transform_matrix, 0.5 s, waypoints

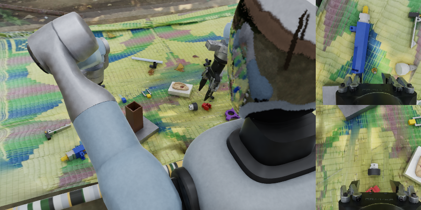R 623 -224 81, 4 35 -94, 99 -10 0, 67. L 601 227 99, 2 5 -100, 91 41 3, 42. Camera -243 272 883, 71 -24 -66, -32 -95 0
right matrix: 0.098 0.995 0.036 0.623 0.932 -0.105 0.348 -0.224 0.350 -0.001 -0.937 0.081; gripper: 0.067
left matrix: -0.408 0.913 0.015 0.601 0.912 0.406 0.050 0.227 0.039 0.034 -0.999 0.099; gripper: 0.042

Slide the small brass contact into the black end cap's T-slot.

right matrix: 0.088 0.994 0.067 0.620 0.756 -0.111 0.646 -0.244 0.649 -0.007 -0.761 0.081; gripper: 0.068
left matrix: -0.433 0.901 0.021 0.614 0.901 0.432 0.045 0.221 0.032 0.039 -0.999 0.080
